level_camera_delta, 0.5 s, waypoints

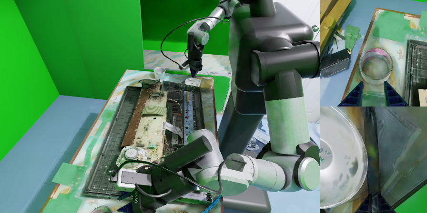R 223 690 1043, 0 100 0, -56 0 83, 9. L -109 534 185, -78 62 -8, -11 0 99, 27. Camera 702, 0 68 73, 100 0 0

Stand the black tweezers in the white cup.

R472500508500543500514 L500500500500500500501
